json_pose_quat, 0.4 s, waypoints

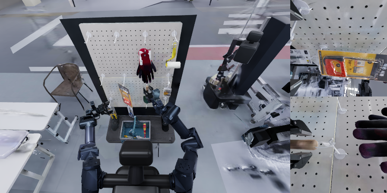R 615 -46 613, 90 42 5, 42 -91 1, 36. L 609 280 404, 44 -90 2, -90 -44 0, 107. Camera -107 -68 1318, 67 4 -74, 2 -100 -3
{"right": {"position": [0.615, -0.046, 0.613], "rotation": [0.154, -0.672, -0.153, -0.708], "gripper": 0.036}, "left": {"position": [0.609, 0.280, 0.404], "rotation": [0.376, 0.593, -0.371, 0.608], "gripper": 0.107}}

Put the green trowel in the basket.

{"right": {"position": [0.615, -0.046, 0.614], "rotation": [0.155, -0.671, -0.152, -0.709], "gripper": 0.000}}
